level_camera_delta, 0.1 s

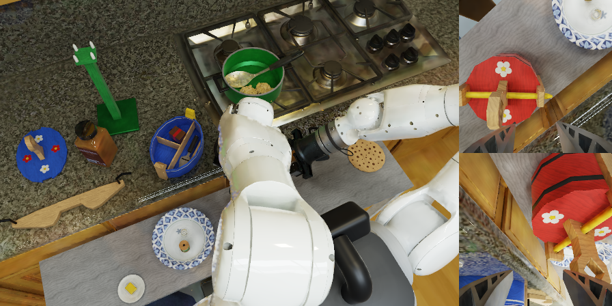R 136 913 430, -71 70 -11, 13 -3 -99, 39. L 32 855 354, -2 100 4, -96 -3 27, 34. Camera 977, 0 89 46, 100 0 0

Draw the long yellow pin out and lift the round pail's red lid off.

R549525483500490506500 L547517507496506499501
